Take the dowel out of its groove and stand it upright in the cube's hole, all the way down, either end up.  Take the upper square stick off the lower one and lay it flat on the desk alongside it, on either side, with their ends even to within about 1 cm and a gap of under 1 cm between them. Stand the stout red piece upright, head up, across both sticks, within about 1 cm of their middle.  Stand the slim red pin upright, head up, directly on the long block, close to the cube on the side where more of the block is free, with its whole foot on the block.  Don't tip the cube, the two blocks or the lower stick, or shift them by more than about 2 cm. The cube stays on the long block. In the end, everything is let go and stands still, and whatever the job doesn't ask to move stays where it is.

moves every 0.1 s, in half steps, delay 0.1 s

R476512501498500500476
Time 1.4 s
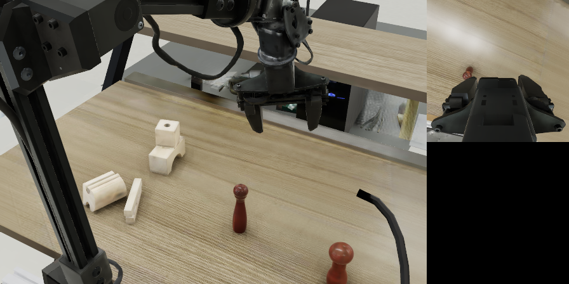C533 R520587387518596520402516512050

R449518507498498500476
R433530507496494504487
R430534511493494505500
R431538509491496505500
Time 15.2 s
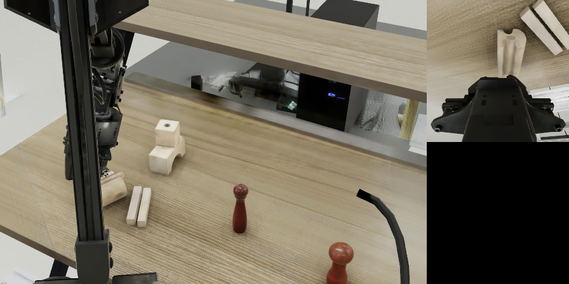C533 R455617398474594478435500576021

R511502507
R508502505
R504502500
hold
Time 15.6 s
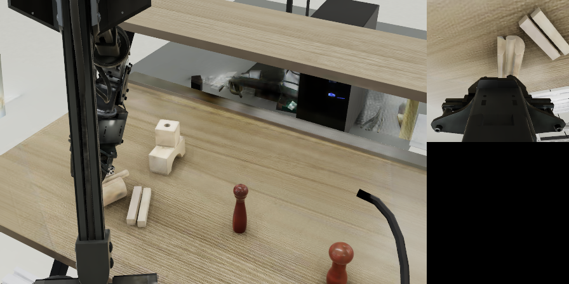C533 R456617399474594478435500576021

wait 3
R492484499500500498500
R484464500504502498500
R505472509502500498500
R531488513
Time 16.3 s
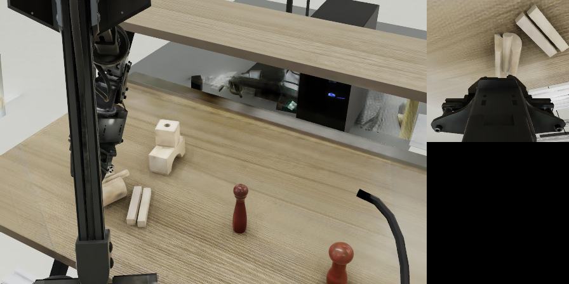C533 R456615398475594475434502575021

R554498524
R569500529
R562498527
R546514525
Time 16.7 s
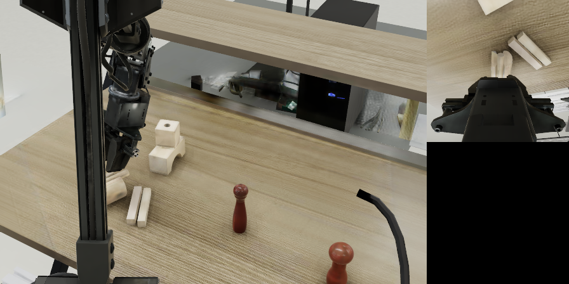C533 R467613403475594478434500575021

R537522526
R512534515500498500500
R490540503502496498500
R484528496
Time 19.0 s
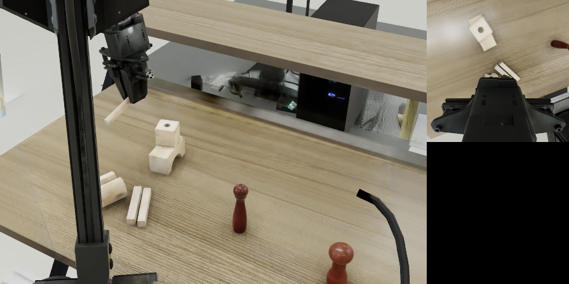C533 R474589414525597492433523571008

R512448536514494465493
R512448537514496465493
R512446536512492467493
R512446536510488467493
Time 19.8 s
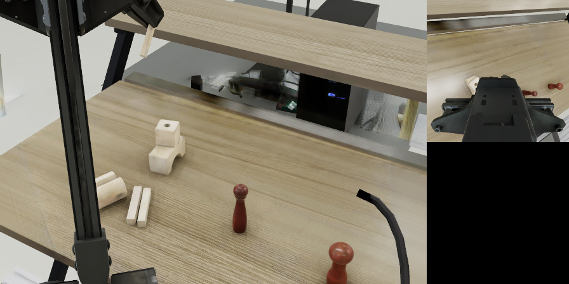C533 R481570428568572512442544569008

R504518523515494475493
R501552508508496479493
R500572498504496480493
R498572498504496482493
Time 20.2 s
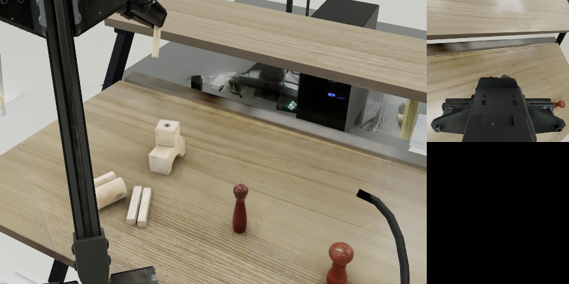C533 R482577432579558521447546571008

R498550498501498488493
R498542498501498490493
R500538500505498490493
R500538498503498492493
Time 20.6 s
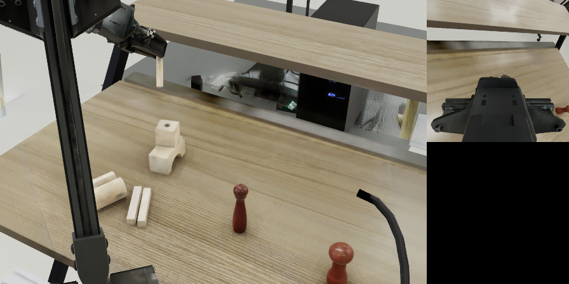C533 R482586431583551523450549571008

R500532500503500492493
R500522500503500494493
R502518500500500496493
R504516498502502496493
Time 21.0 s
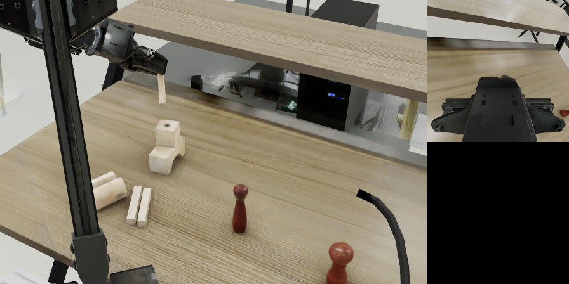C533 R482591431585547524451551570008

R506514499503502494493
R506516499
R506514499502502496493
R504510500
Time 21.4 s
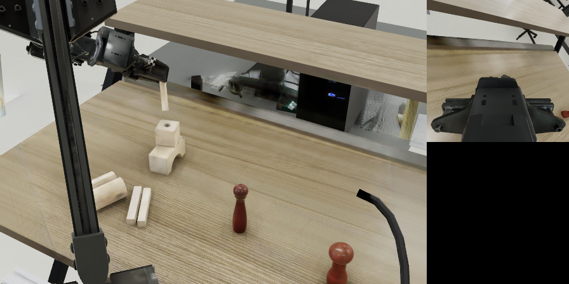C533 R483594431586544524453552571008

R502506500
hold
hold
hold
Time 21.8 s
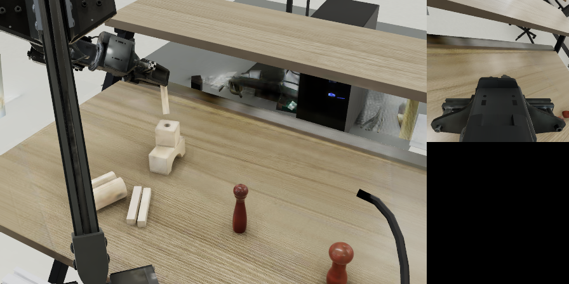C533 R483595431587544524453553571008

hold
R502510498502500498493
R502520496504500498493
R501522494
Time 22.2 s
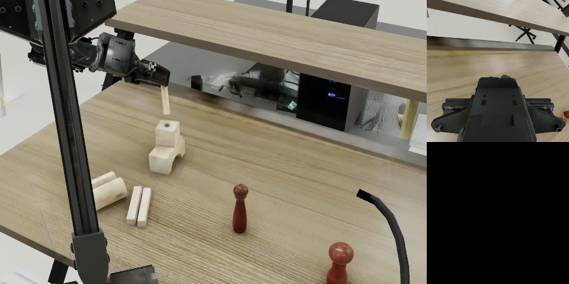C533 R483597431587543525454551572008

R500518496504500500493
R500512498
R500510498504498500493
R500508500506500503493
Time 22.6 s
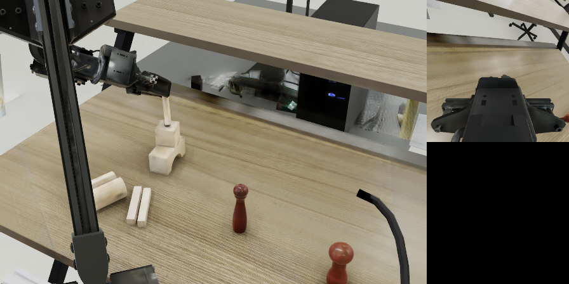C533 R483599431587542526454549574008

R498506502506500503493
R498496502514500503493
R500486502518500504493
R500486498521500506493
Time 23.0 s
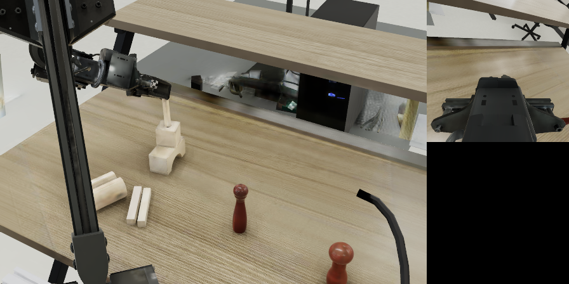C533 R483600431587541529454544577008

R498494496523500509493
R501496490527500509493
R501494488531498509493
R501498486531498509493
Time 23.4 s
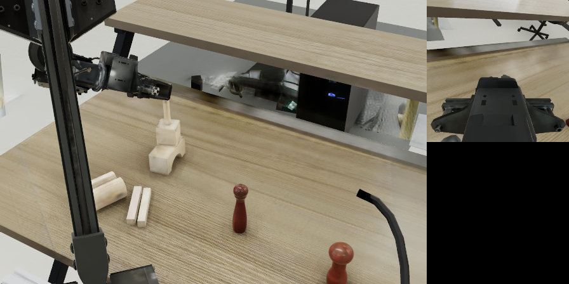C533 R483599430584538537452525584008

R502500484531500509493
R501498490517500506493
R501500492514500503493
R501500492521500506493
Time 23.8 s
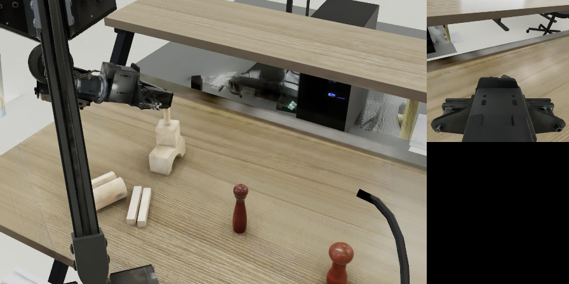C533 R484601427583535543451510587008

R501504492516498504493
R499504494510498503493
R498500498506500503493
R498496500
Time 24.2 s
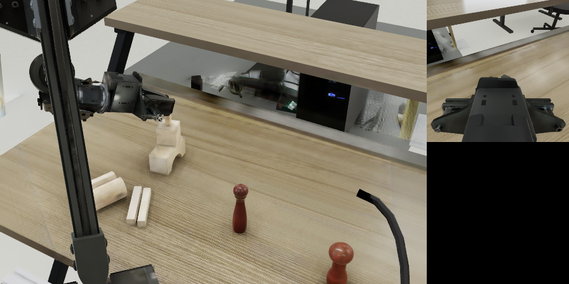C533 R484602426582533546451502587008

R498496500
R498496500
R498494500
R498496500
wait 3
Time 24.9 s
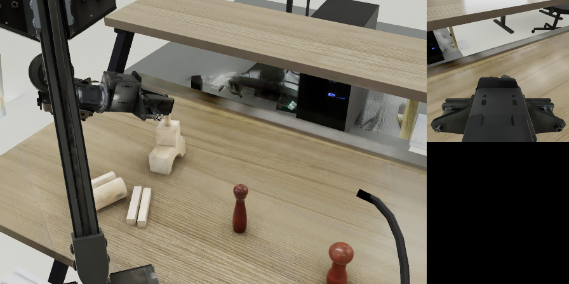C533 R484602426582533546450501587008

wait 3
R500514500
R500526498496500500493
R498524498
R498516500
R498512500498498498515
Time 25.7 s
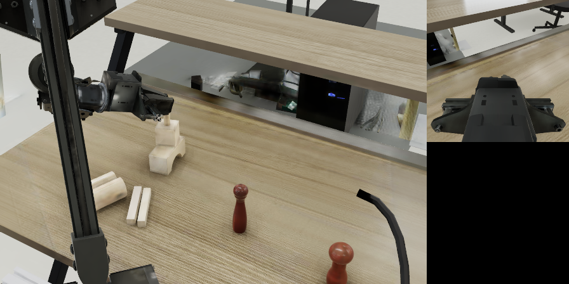C533 R484602426582534547451499587008

R500510500498500498515
R500510500498500498511
R500508498
R500506498
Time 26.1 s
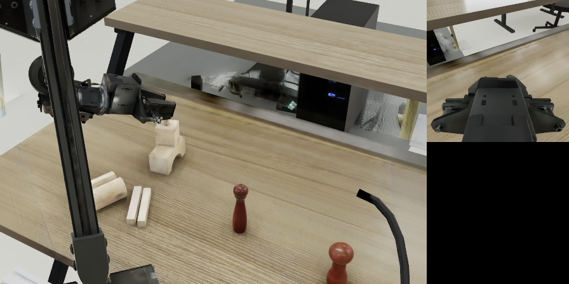C533 R484603426582533547451499587021

R500506500
R500504500
R501478492498504498500
R500452482498508498500
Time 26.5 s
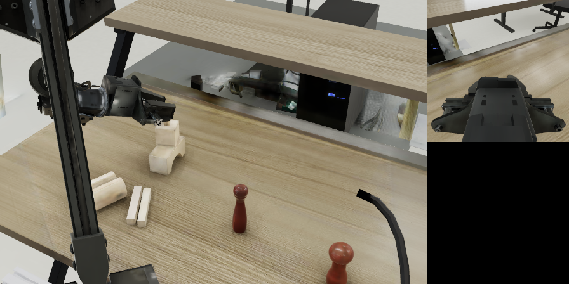C533 R484604426582533546451501587021

R514448477495506510521
R531450477496504522521
R544462462495506530512
R554472447493510531500
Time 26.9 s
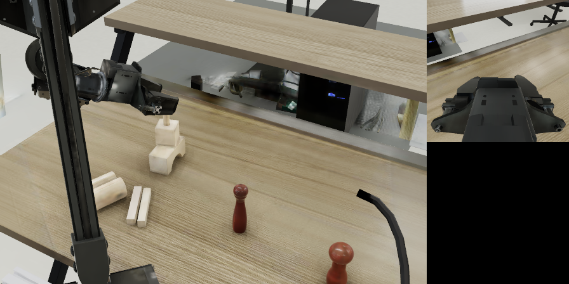C533 R486597421579545542452501588042

R542478460496508522500
R542490460498506520500
R545504451493504525500
R547502451493508523500
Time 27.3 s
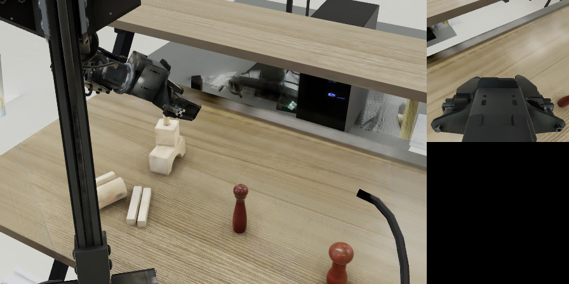C533 R494597412571560537454499589042

R549500451493510523500
R550504445493508527500
R547500451496508522500
R552500449496510522500
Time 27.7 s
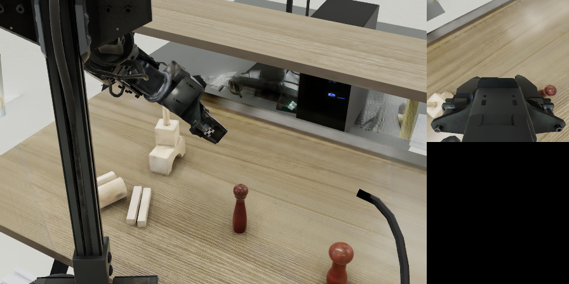C533 R502598402561573530459498591042

R552504447493508525500
R549502451496510522500
R551500451496510520500
R552504445493508523500
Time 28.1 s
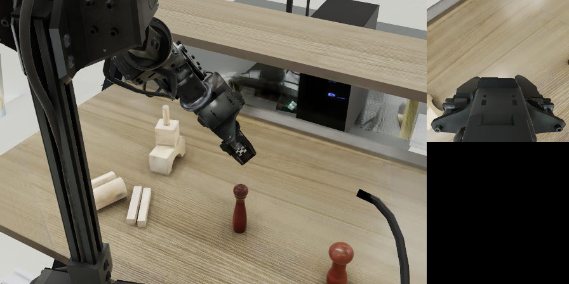C533 R509601393548585523461498592042

R550502449496510520500
R552506447494512519500
R550510445490510523500
R550510445490512521500
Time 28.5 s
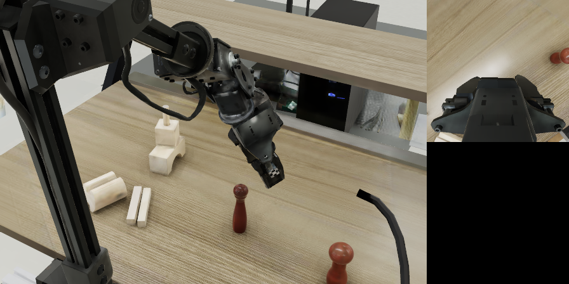C533 R517603383533593516464497593042

R550508443490514523500
R554508441489512527500
R549504451493512523500
R545508456494510521500
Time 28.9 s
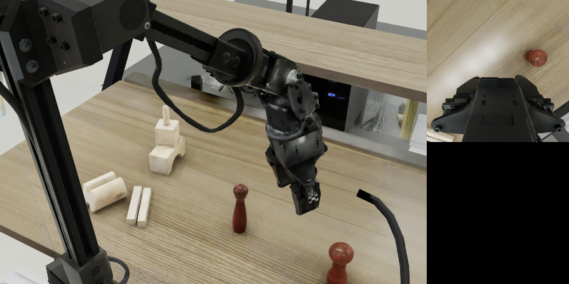C533 R525604372518598508469498595042

R538508462494508519500
R534508465494508515500
R527506471497506514500
R520504480497504510500
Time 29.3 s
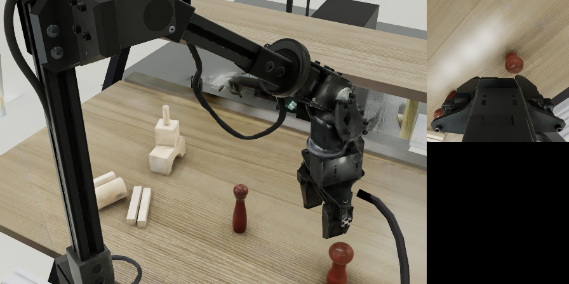C533 R531606366506600503472499596042

R518506484497504506500
R513508487497502506500
R513508489499502506500
R513506491500502504500
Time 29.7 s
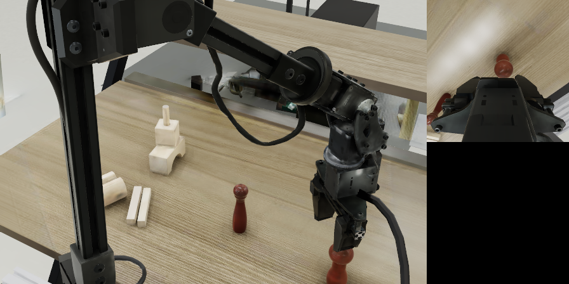C533 R533608364502600501473500596042

R511506489500502504500
R511506489498502504500
R509504493
R506500497
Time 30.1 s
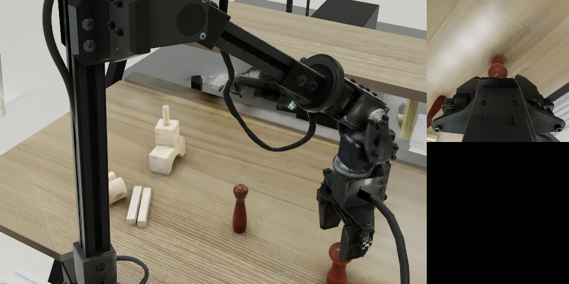C533 R534610362500600499474501597042

R504498498
R504498498
R504498498
R504498498
hold
